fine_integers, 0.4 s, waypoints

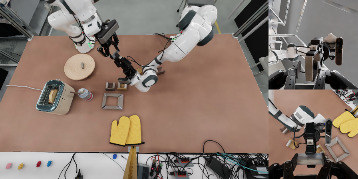R 408 -94 414, 19 35 -92, 85 -53 -3, 62. L 410 -95 407, -34 -58 74, 38 64 67, 43. Camera 828 28 931, -35 -1 -94, 0 100 -1
40807,-9366,41374,-25217,-13831,-5079,6197,40994,-9460,40689,7131,-1933,-5093,4343

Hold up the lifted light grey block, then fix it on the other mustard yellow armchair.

40754,-9715,41517,-25259,-13880,-5115,2188,40979,-9478,40676,7134,-1936,-5096,4423
